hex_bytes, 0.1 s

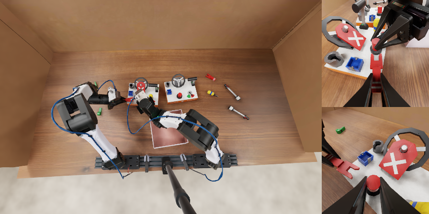R -125 829 324, -51 50 70, 80 -1 59, 23. L -216 823 311, 85 50 16, 18 -1 -98, 13. Camera 899, 0 95 31, 100 0 0

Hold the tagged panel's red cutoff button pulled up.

8118077FC824811805FFF80D8028347E28107FDFFF
